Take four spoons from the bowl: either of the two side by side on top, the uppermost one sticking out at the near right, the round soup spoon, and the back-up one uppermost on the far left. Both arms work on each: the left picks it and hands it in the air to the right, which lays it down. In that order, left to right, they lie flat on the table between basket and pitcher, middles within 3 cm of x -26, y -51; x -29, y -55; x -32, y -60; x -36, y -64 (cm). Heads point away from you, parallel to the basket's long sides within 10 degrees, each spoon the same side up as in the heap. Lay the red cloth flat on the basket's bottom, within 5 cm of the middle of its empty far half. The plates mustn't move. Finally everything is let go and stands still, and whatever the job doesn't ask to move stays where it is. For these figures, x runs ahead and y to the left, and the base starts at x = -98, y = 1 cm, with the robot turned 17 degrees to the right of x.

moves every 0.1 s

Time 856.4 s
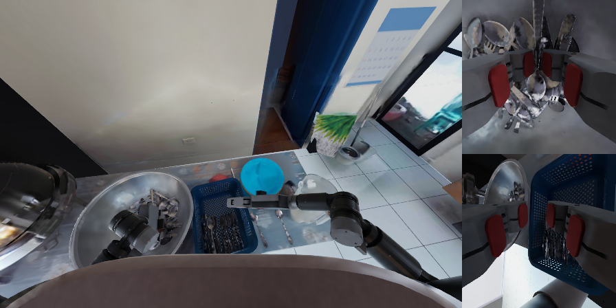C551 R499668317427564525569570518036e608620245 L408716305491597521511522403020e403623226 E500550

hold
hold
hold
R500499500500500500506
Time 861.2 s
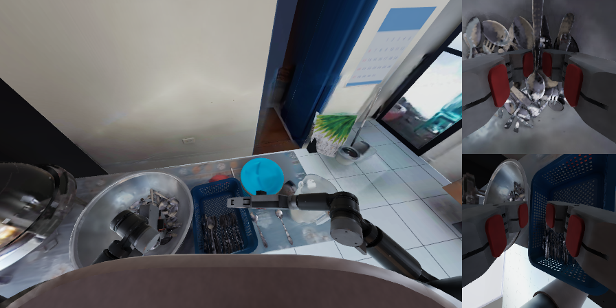C551 R499668317427564525569570518035e608620245 L408716305490597521511522403022e404623226 E500550

hold
R500499500500500500505
hold
hold
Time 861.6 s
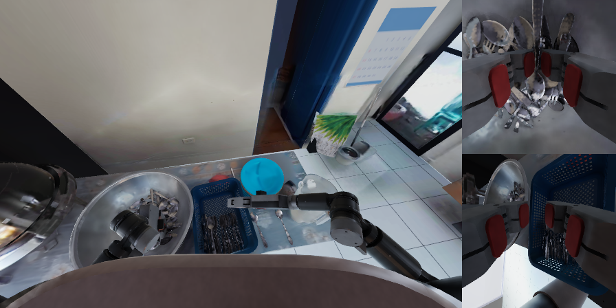C551 R499668317427564525569570518032e608620245 L408716305490597521511522403020e404623226 E500550

hold
R500499500500500500506 L500500501500500500505
L500501501
L500501500
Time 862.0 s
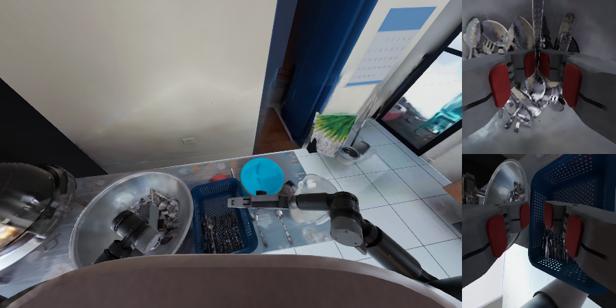C551 R499668317427564525569570518032e608620245 L408717305490597521511522403020e404623226 E500550

R500499499500500500506 L500502500
L500502501
L500502501
L499502501
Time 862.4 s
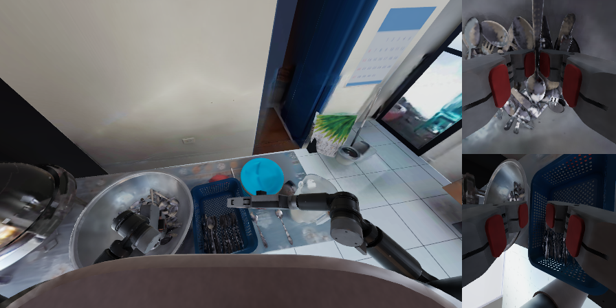C551 R499668317428564525569570519036e608620245 L408718305490597521511522403021e403623226 E500550

hold
L500501500
L500501501
L499502501
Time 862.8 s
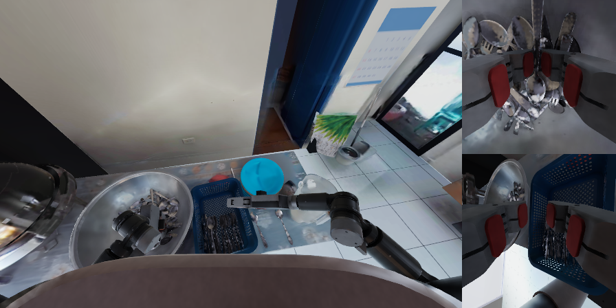C551 R499668317428564525569570519035e608620245 L408718306490597521511522403022e403623226 E500550

L500502501
L500502500
R500500500500500500506
L499501500
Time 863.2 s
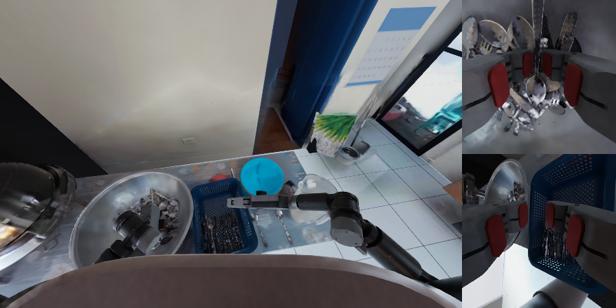C551 R499668317428564525569570519035e608620245 L408719306490597521511522403023e403623226 E500550

L499502501
R500499501500500500505 L499502501
hold
L500501500500500500505
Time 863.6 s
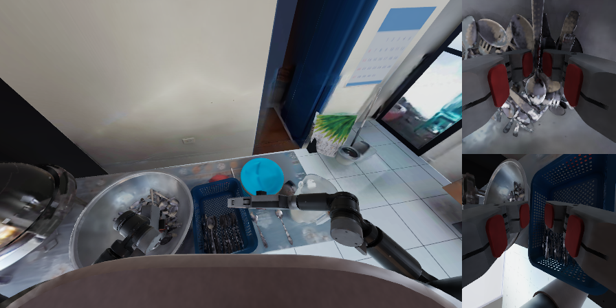C551 R499668317427564525569570518030e608620245 L408720306490597521511522403023e403623226 E500550

L500502500
L500502501
hold
L500501500
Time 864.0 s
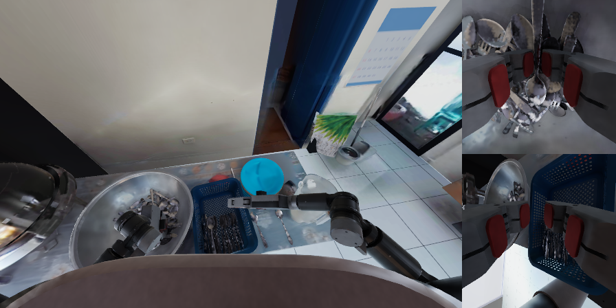C551 R499668317428564525569570518033e608620245 L408721306490597521511522403020e403623227 E500550

R500499500500500500507 L499502500
L499502500
hold
R500500500500500500506 L500501501
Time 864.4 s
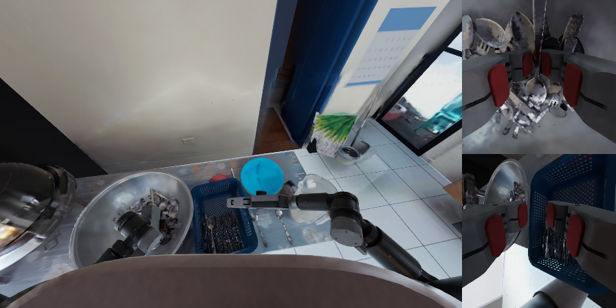C551 R499668317427564525569570518036e608620245 L408722306490597521511522403022e403623227 E500550

L500502501
L499502501
hold
hold
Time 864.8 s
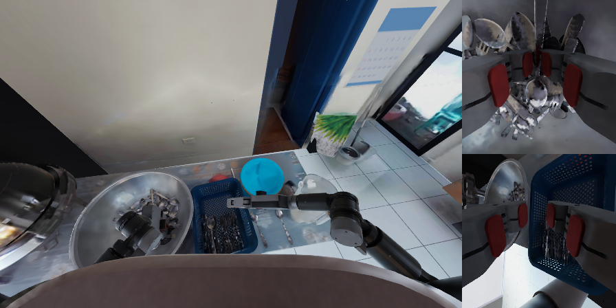C551 R499668317428564525569570518035e608620245 L408722307490597521511522403022e402623227 E500550

hold
hold
R500499500500500500506
hold
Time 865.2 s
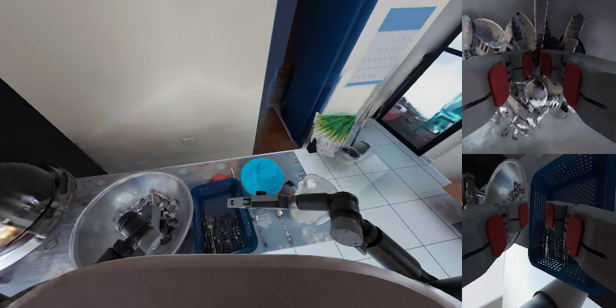C551 R499668317428564525569570518031e608620245 L408722307490597521511522403022e402623227 E500550

hold
R500500500500500500507 L500499500
L501498500
L501498499
